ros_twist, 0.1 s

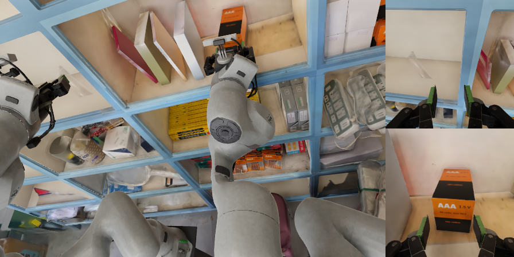R 479 -45 428, 98 5 -21, 5 -100 1, 71. L 254 344 627, 88 23 -41, 25 -97 0, 46. Camera -158 -197 1006, 51 34 -79, 10 -94 -33

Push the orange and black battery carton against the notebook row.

right_twist: {linear: {x: 0.023, y: 0.007, z: 0.000}, angular: {x: -0.02, y: -0.01, z: -0.06}}
right_gripper: {position: 0.088}
left_twist: {linear: {x: 0.000, y: 0.000, z: 0.000}, angular: {x: 0.00, y: 0.00, z: 0.00}}
left_gripper: {position: 0.045}
